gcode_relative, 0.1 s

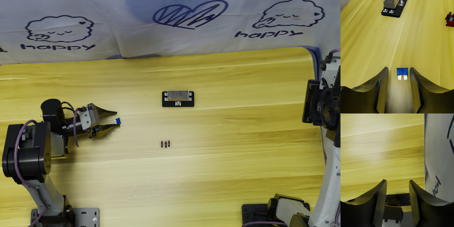R 245 -359 290, 49 -5 -87, -10 -100 0, 35. L 300 167 18, 27 -95 -15, -96 -27 -4, 35. Camera -21 2 1338, 25 -1 -97, -2 -100 0

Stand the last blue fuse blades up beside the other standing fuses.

T1 G91 G1 X0.0 Y0.0 Z0.0 A0.0 B0.0 C0.0 S36.1
T2 G91 G1 X-0.2 Y0.4 Z3.9 A-0.2 B-0.3 C0.0 S36.2
